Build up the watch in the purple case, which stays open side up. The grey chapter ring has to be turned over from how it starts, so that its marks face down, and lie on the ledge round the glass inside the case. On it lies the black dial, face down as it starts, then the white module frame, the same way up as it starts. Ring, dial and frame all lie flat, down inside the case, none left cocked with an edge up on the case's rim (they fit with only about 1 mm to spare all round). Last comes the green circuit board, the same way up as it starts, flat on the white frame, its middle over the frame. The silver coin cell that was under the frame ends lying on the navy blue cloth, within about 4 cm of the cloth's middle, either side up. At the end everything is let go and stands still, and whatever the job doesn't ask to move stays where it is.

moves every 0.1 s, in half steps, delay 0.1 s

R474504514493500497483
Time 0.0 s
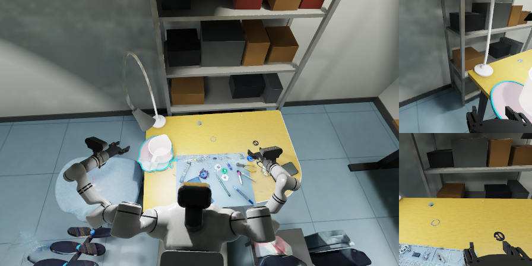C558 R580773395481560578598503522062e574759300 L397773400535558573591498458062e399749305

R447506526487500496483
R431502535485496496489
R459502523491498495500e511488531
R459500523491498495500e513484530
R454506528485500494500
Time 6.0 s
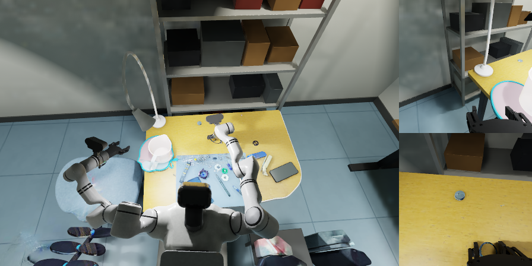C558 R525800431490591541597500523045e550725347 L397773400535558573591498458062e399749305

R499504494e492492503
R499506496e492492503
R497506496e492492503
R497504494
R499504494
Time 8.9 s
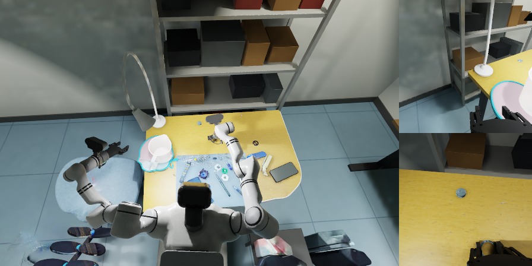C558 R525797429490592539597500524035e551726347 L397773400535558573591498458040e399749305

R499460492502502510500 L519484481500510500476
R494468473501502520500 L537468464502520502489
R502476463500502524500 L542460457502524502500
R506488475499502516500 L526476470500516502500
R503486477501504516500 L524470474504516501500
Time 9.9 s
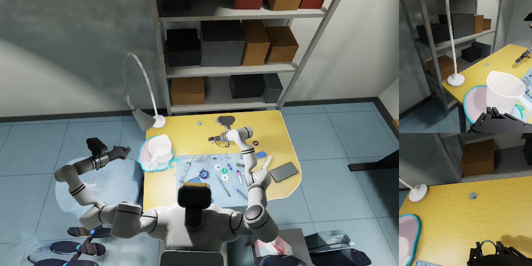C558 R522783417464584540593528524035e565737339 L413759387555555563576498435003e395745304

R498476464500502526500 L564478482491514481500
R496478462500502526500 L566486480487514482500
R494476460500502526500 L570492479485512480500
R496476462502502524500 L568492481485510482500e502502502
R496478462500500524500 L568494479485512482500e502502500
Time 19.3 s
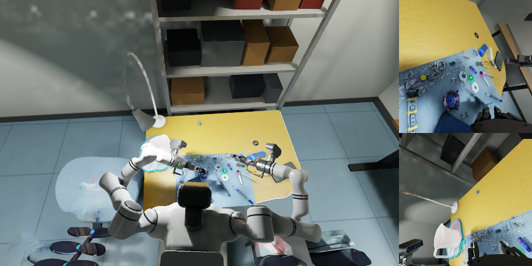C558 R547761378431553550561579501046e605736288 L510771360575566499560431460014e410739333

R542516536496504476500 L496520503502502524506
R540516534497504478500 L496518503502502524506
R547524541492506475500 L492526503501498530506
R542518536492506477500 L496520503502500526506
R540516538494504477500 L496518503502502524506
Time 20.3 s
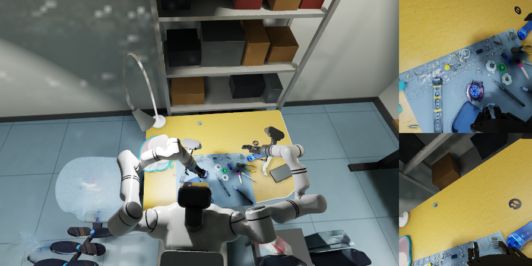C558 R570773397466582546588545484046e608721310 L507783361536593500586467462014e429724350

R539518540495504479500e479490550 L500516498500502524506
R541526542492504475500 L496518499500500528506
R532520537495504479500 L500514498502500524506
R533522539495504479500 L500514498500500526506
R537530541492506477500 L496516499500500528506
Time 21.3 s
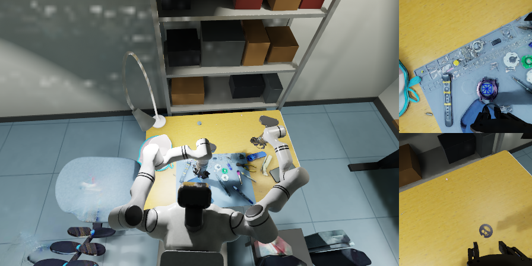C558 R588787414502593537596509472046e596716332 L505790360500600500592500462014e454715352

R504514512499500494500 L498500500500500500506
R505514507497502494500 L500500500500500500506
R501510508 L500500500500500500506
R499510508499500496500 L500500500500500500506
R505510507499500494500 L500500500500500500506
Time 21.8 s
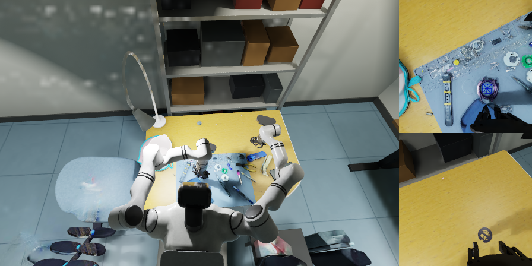C558 R590790417507593535596503471046e592716336 L505790360500600500592500462014e454715352

R503510508 L500500500500500500506
R501506506500500498500 L500500500500500500506
L500500500500500500506
L500500500500500500506
L500500500500500500506
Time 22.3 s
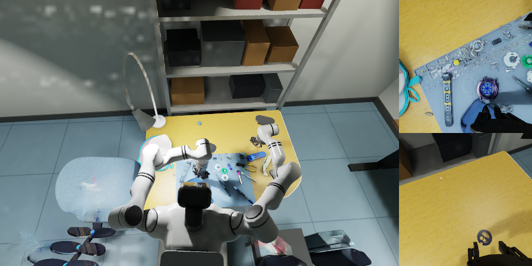C558 R590791418510593535596500471046e590716337 L505790360500600500592500462014e455715352

L500500500500500500506
L508504515500500500506
L512508526500500500506
L516508526502500500506
L513508520500500500506
L513506516500500500506
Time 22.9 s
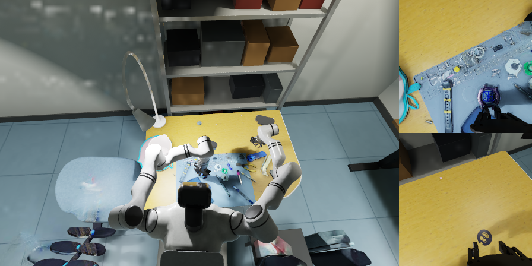C558 R590792418510593535596500471046e590716337 L507791365500600500593500462014e457714351

L510504513500500500506
L507502505500500500506
L505506503500500500506
L505510505500500500506
L505512507502500500506
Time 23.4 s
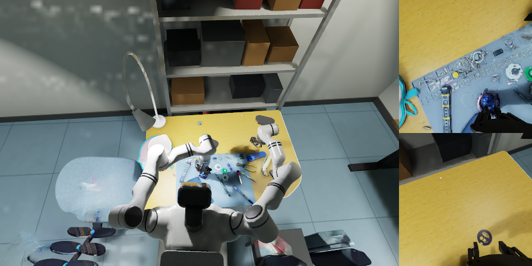C558 R590792418510593535596500471046e590716337 L508793367500600499593500462014e460714350

L503510508502500500506
L503506504500500500506
L500502502500500500506
L500500500500502500506
L500500500500500500506
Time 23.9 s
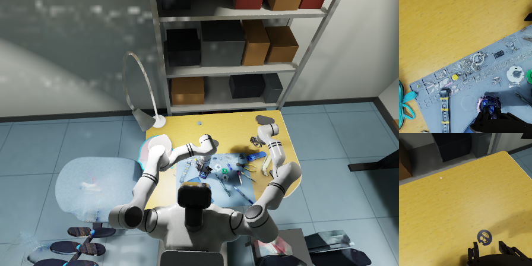C558 R590792418510593535596500471046e590716337 L509794368500600500593500462014e461714350

L500500502500500500506
L500500502500500500506
L502500500500500500506
L502500500500500500506
L502500500500500500506
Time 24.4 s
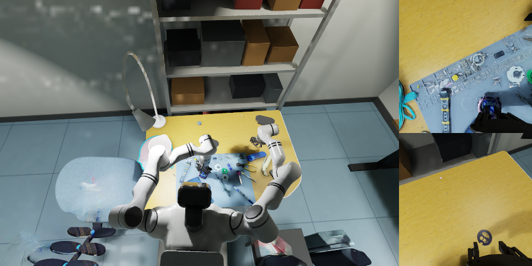C558 R590792418510593535596500471046e590716337 L509794369500600500593500462014e461714350

L502500500500500500506
L502500500500500500506
L502508498500500500506
L502516498500500500506
L500516500500500500506
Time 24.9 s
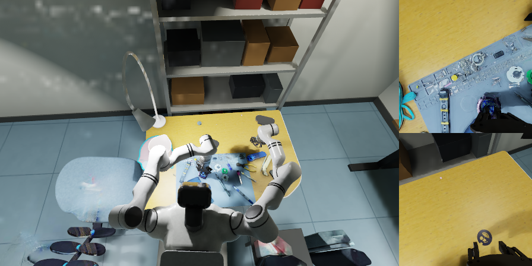C558 R590792418510593535596500471046e590716337 L509795368500600500593500462014e461714350

L500514500500500500506
L498514500500500500506
L498514500500500500506
L500512502502500500506
L500512500500500500506
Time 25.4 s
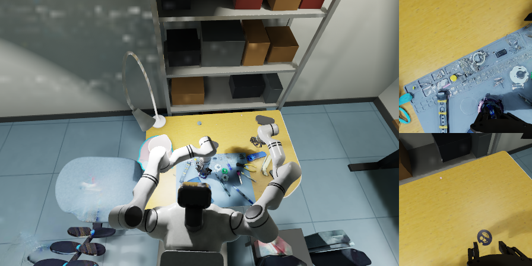C558 R590792418510593535596500471046e590716337 L509799368500600500593500462014e461716349

L500508500500500500492
L500502500500500500492e498492502
L500500500500500500495e498490502
L502498502
hold
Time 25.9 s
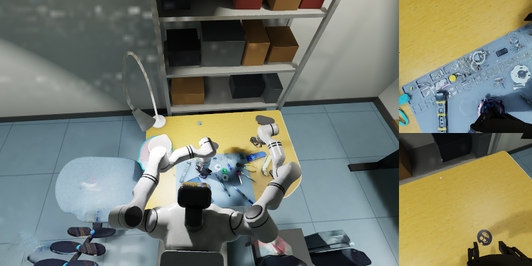C558 R590792418510593535596500471046e590716337 L509800368500600499592500462004e461716350

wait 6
L500468502
L500440502
L500454502
L479480481500500488500
L459488456498502476500
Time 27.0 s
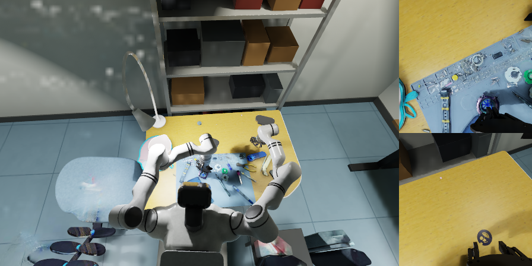C558 R590792418510593535596500471046e590716337 L509792367502600500592498462004e457713351

L446488464498498476500
L444486468500496474500
L446482464499498470500
L452486475499498478500
L451480485498498474500
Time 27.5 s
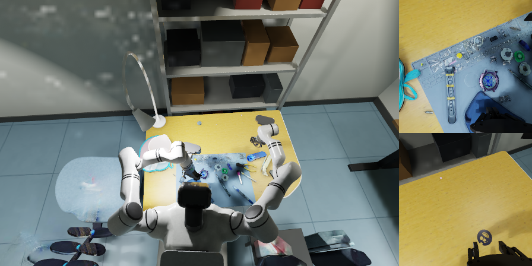C558 R590792418510593535596500471046e590716337 L498788356526597499589476461004e426722350

L447468484499498466500
L448482494499494480500
R507512521 L454480501499496480500
R516524540 L452462504499500468500
R505516534 L452476504497496478500
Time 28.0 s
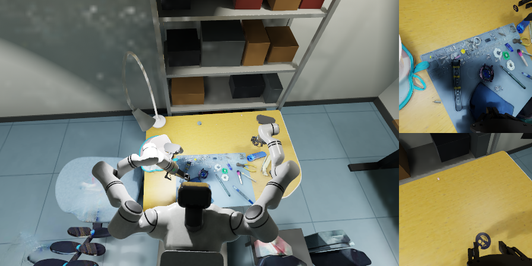C558 R593794420511593534596500471046e588716339 L487780354549587498580454460004e403727337

R491518518 L456478505497496480500
R491524506 L459466509500500474500
R496528499 L455472511497496478500
R502516498 L476486502496496488500e487514470
R502508498 L482488501498498490500e494514477
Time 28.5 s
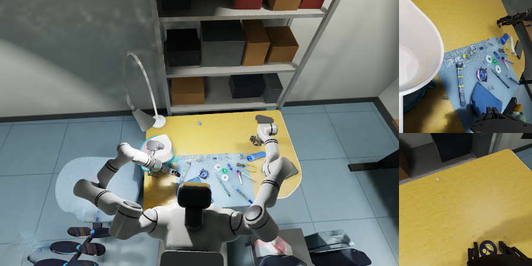C558 R593799424510593535596501471046e582717342 L477773356566576498570439462004e390729321

R500504500 L482484501500500486500
R500504500 L478486503498500488500
R500504500 L482490503498500490500
L486490502499500492500
L488492500499500494500
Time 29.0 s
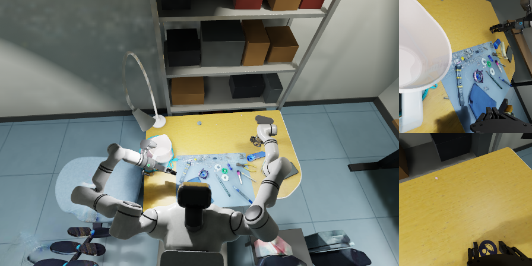C558 R593800424510593535596501471046e581717342 L472770357573569498563432463004e389731316

L490492502501500494500
R500504498 L488492502499500494500
R500504498 L488492502499500494500
R502504498 L492494501
R502504498 L496498499
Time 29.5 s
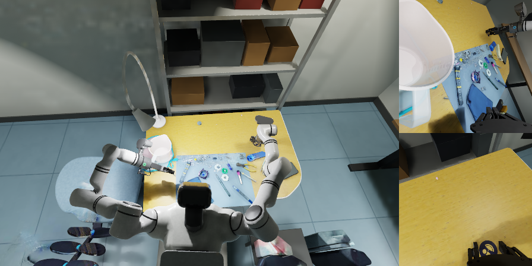C558 R593800424510593535596500471046e581717342 L470768358576565497559428463004e388732315

R500504498
R499504496
R499504496
R499504496
R499504496
R499504496
R499504496
R499504496
R499504496
R499504496
R499504496
R499504496
R499504496
R499502494
R499502494498502500484
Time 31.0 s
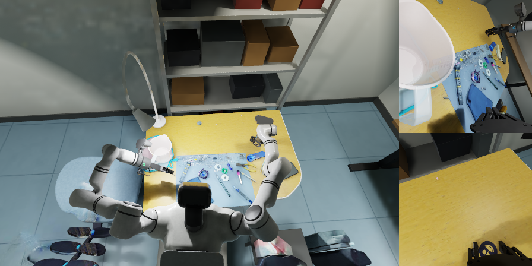C558 R593800424510593535596500472046e581717342 L469768358576564497559428463004e388732314

R499504494498502500484
R499504496498500500490
R499502496500500500494
R499502496500500500494
R501504496498500500494
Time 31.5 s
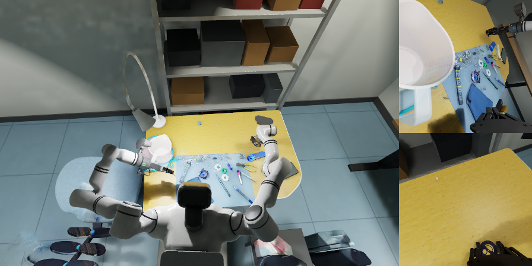C558 R593800424510593535596500471036e582718342 L469768358576564497559428463004e388732314

R501502496498500500504
R501502496
R501504496
R501502496
R501502496
R501502496
R501502496
R501502496
R501502496
R501466496
R501432496
R483440493
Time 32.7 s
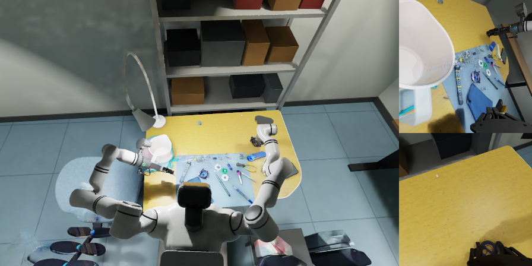C558 R592797422510594533596500471036e583717341 L469768358576564497559428463004e388732314

R456472475
R451498457500502498500
R475498471
R470496476
R456494466
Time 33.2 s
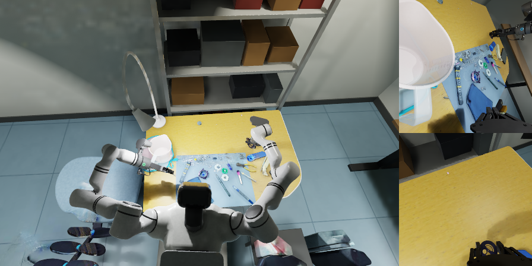C558 R582792415511594534595500469036e589718337 L469768358576564497559428463004e388732314

R445494460502500500500
R466496475
R466498475
R454496467502502500500
R441496461e488524500
